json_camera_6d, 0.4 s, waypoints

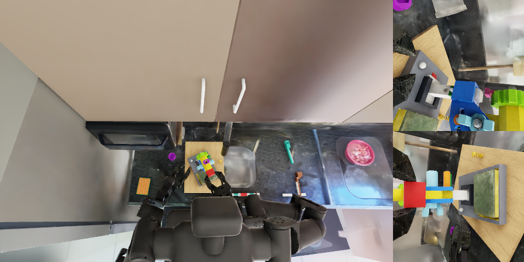R 77 228 1125, -35 -49 80, -91 37 -17, 40. L -62 220 1299, 54 -58 62, 82 54 -21, 30. Camera 1347, 1 -38 -92
{"right": {"position": [0.077, 0.228, 1.125], "rotation": [0.213, 0.787, 0.579, -0.911, 0.374, -0.172], "gripper": 0.040}, "left": {"position": [-0.062, 0.220, 1.299], "rotation": [0.206, -0.618, -0.759, 0.817, 0.535, -0.214], "gripper": 0.030}}

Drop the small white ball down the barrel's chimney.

{"right": {"position": [0.077, 0.227, 1.123], "rotation": [0.210, 0.785, 0.582, -0.912, 0.372, -0.174], "gripper": 0.051}, "left": {"position": [-0.034, 0.191, 1.330], "rotation": [0.207, -0.617, -0.759, 0.817, 0.536, -0.212], "gripper": 0.030}}
